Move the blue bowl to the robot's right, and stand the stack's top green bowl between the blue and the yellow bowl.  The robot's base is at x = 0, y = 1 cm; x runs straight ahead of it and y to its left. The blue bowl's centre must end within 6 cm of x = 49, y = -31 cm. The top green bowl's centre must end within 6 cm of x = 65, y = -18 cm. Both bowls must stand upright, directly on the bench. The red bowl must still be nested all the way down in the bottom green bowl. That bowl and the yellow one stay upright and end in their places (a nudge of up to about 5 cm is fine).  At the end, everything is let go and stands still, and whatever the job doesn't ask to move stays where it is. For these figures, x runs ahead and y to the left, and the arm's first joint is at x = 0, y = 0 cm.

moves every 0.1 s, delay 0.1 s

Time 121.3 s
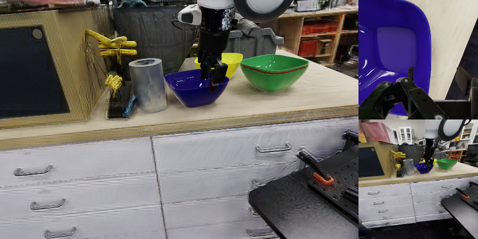C529 R518557406492596528529529409061e607430340

R495497507
R495497507
R496497505
R497499503
hold
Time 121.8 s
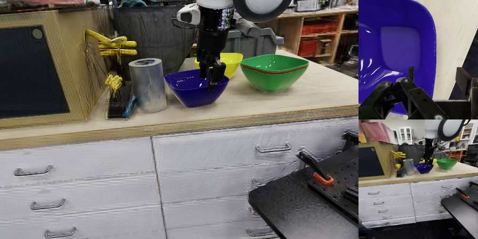C529 R517557408491595530528531409061e607430341

hold
hold
hold
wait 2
R501505501
R501511502
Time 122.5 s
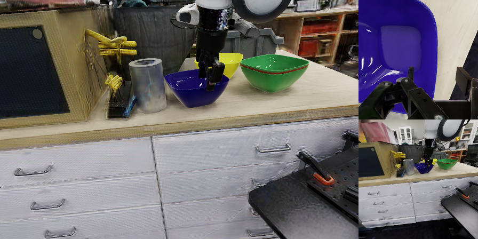C529 R517557408491595530528531409061e606431342

R501514502
R501516502
R501512501499500500460
R501507501499500500460
R501502500500500500460
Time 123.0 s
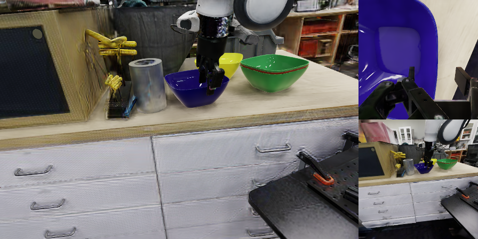C529 R517561409491595529528531409048e605431344

R500500500500500500460
R500499500500500500463
R500499500500500500473
R500499500500500500483
R501499500500500500493
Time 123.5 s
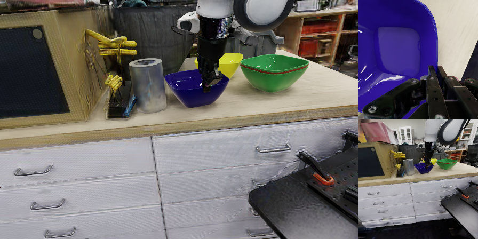C529 R517561409491595529528531409003e604431344

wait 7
R501490500
R502481500
R506472500
R510465500
R512467499
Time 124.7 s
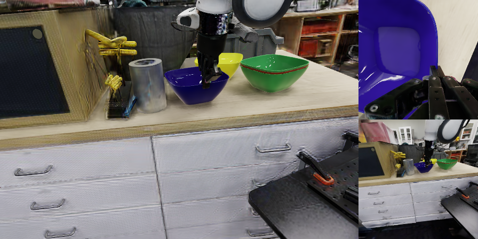C529 R517557410491595530526531409003e606431342

R512472498
R510482496
R508491494
R507497493
R507499493
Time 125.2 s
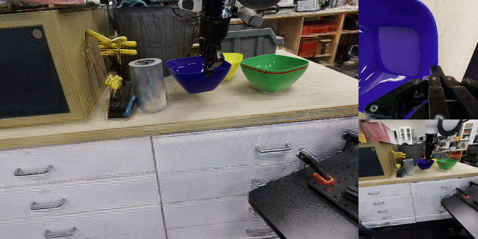C529 R518550411491595531526532409003e610430338

R507499493
R506499493
R505498494
R504498496
R503498498
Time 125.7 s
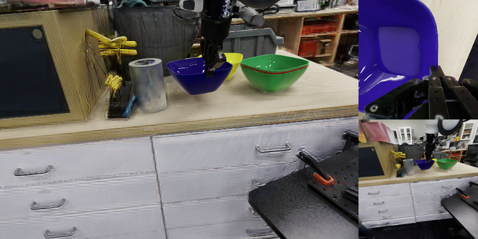C529 R519550410491595529528531409003e611430337

R502499499
hold
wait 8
R505492503500502500498
R512483505500504500498
R526466510500507500498
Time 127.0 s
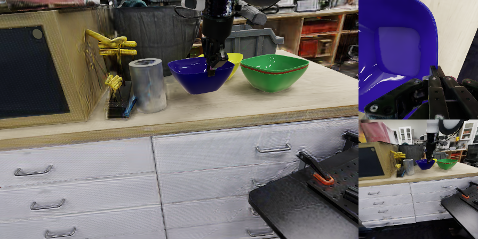C529 R521549410492595529526530408003e614429335

R537452514501509500498
R549446518501512500498
R558447519502514500498
R559460518502515501498
R558474517502514501498
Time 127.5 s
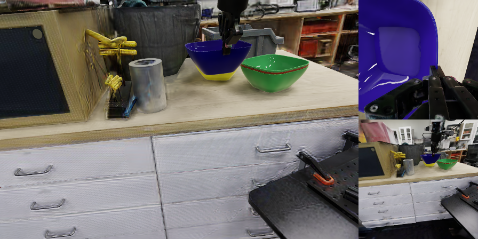C529 R536533417496595530512530405003e623429326

R555485515501513500498
R540493510501510500498
R539496511501510500498
R541498513501511500498
R547499515501513499498
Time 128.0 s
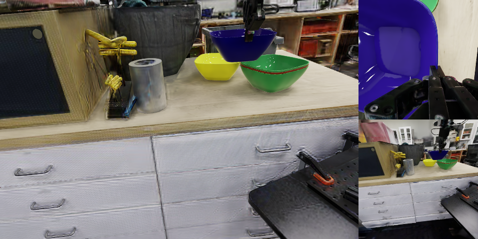C529 R552529421500595530499530405003e630430319

R539498513501511499498
R540498514502511499498
R542497515502512499498
R549497517502513499498
R541497514503511498498
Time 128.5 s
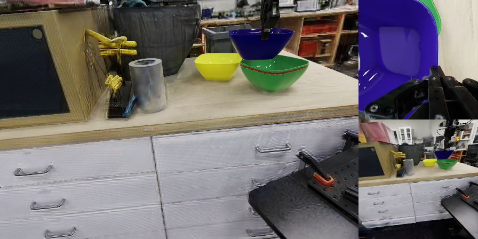C529 R566529426503596528487528405003e631431316

R542497515503511498498
R545497516503512497498
R551497518503514497498
R543496516503512497498
R543496516503512497498
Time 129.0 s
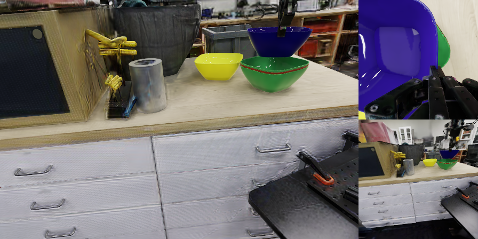C529 R580529431506596527474527407003e632432314

R545496516503512497498
R550497518503514497498
R542497515503512497498
R544496516503512496498
R545496517503513496498
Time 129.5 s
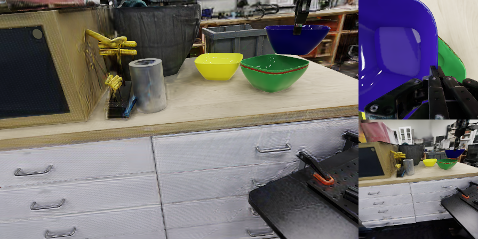C529 R593529436508596526463527411003e631432313

R550496519503514496498
R542495517503512496498
R543496519503512496498
R544496522503513496498
R550497525502514496498
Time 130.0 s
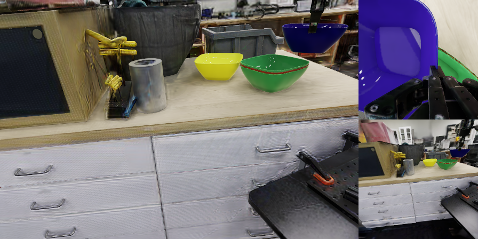C529 R607529439512596525452528417003e631432313

R541498523502512496498
R540507524502512496498
R539516524502512496498
R542523526502512496498
R534519524502510496498
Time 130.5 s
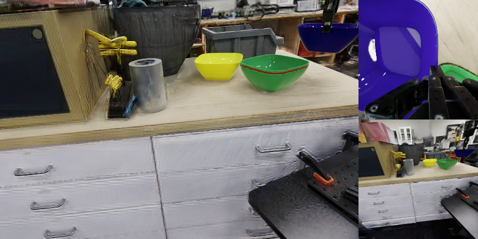C529 R620532443515596523442527423003e629431317

R527526521502508496498
R521533519502506496498
R519541518502505496498
R516546515502504496498
R513545512502503496498
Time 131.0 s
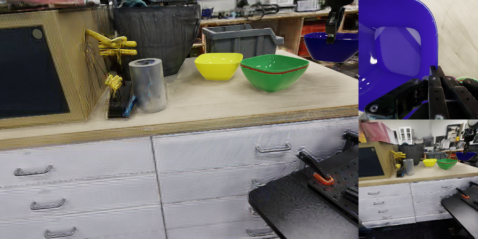C529 R627544447517596522438528427003e627429326

R510539510502503497498
R507527509502502497498
R507522508502502498498
R506518507503501498498
R506517507503501498498
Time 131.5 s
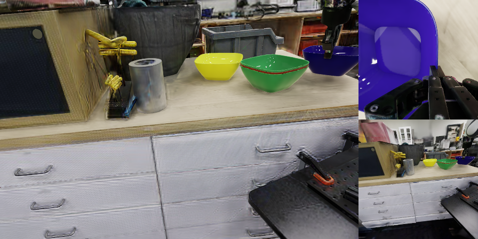C529 R628554448518596521437528428003e625429336

R506516506503501498498
R506514506502502498498
R506513506502502498498
R505513506502501498498
R505513506503501498498
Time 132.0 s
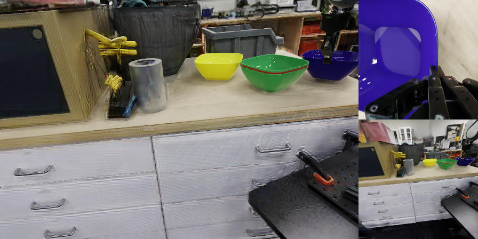C529 R628559448519596521437528428003e624429339

R505512506503501498498
R505509505502501498498
R505507505
R504505505
R504505505
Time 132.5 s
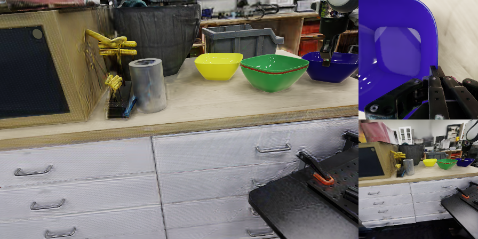C529 R628560448519596521437529428003e624429341

R504505505
R504505505
R504504505
R502503503
R501502502
hold
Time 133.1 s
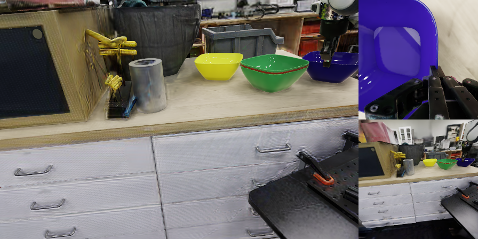C529 R629562449521595523437531429003e624430342

hold
hold
R500500501500500500528
R500500501500500500528
R500500501500500500526
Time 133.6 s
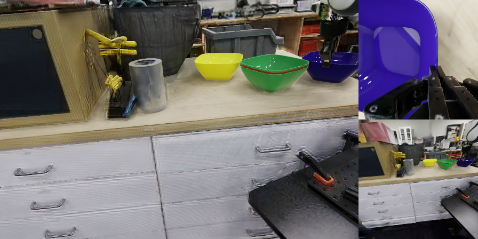C529 R629562449521595523437531429014e624430343

R500499501500500500516
R499498501501500500507
R499497501
R499498500
R500498499
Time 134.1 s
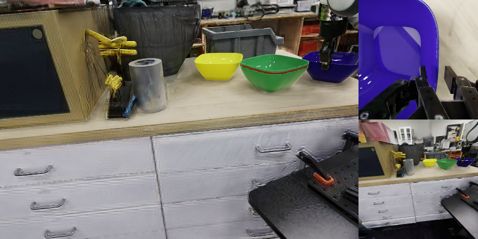C529 R629562449521595523437531429030e624430343

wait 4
R498488496
R495477494
R486459488
R478445482499502500500
R465449480498504501500
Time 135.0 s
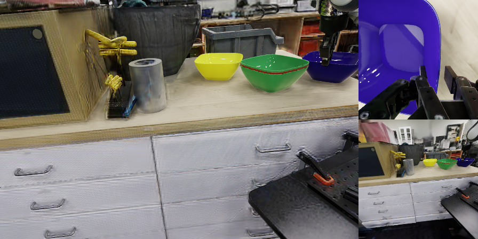C529 R628554449522594524437533430030e624429337

R455460480498505502500
R449473481498506502500
R461487485497505503500
R460494488497506503500
R458498490497507503500
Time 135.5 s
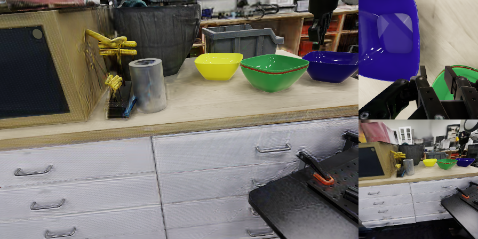C529 R614543445523594525433534434030e624429326

R451499490497508502500
R458500491496507502500
R456501492496507502500
R455502493496508502500
R449502493495508502500
